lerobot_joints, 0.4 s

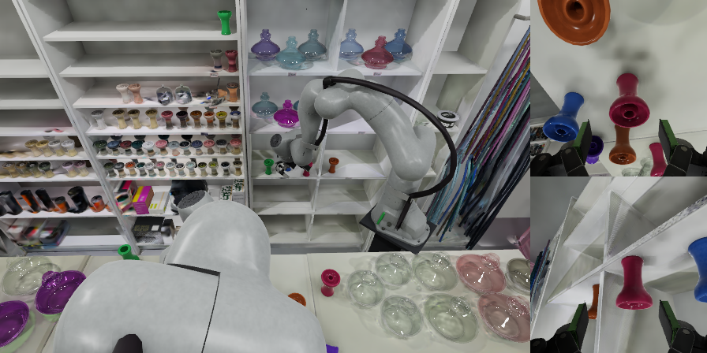R joints 14 52 -17 -110 -48 145 -41, 551 -612 102, -5 -62 -79, 100 -5 -3, 81. L joints -11 -26 -44 -163 -48 131 -48, 169 189 333, -23 -15 -96, 55 -83 0, 79. Camera -206 473 1136, 53 -55 -65, -72 -69 0
{"right_j1.pos": 14.0, "right_j2.pos": 52.1, "right_j3.pos": -17.2, "right_j4.pos": -109.6, "right_j5.pos": -47.9, "right_j6.pos": 145.2, "right_j7.pos": -40.9, "right_grip.pos": 93, "left_j1.pos": -11.4, "left_j2.pos": -25.6, "left_j3.pos": -43.5, "left_j4.pos": -163.2, "left_j5.pos": -47.7, "left_j6.pos": 131.2, "left_j7.pos": -48.2, "left_grip.pos": 90}

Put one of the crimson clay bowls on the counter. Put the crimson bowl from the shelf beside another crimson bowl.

{"right_j1.pos": 14.8, "right_j2.pos": 55.6, "right_j3.pos": -19.3, "right_j4.pos": -107.1, "right_j5.pos": -50.5, "right_j6.pos": 147.2, "right_j7.pos": -38.9, "right_grip.pos": 93, "left_j1.pos": -11.0, "left_j2.pos": -22.9, "left_j3.pos": -45.1, "left_j4.pos": -162.8, "left_j5.pos": -50.1, "left_j6.pos": 133.5, "left_j7.pos": -48.0, "left_grip.pos": 91}
